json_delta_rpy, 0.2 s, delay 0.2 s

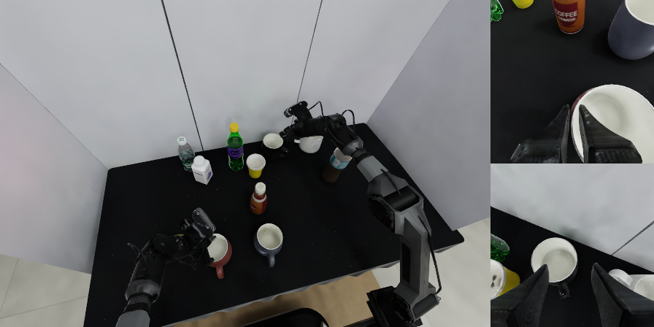R 592 -159 162, 63 27 -72, 41 -91 1, 48. L 290 188 86, 29 -50 -82, -90 -43 -6, 10. Camera 85 127 758, 55 -13 -82, -23 -97 0

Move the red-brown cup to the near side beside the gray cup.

{"right": {"position": {"x": 0.3, "y": -0.3, "z": 0.4}, "grip": 0.47}, "left": {"position": {"x": 0.5, "y": 0.4, "z": 0.8}, "rotation": {"roll": 0.3, "pitch": -0.3, "yaw": 0.2}, "grip": 0.00}}
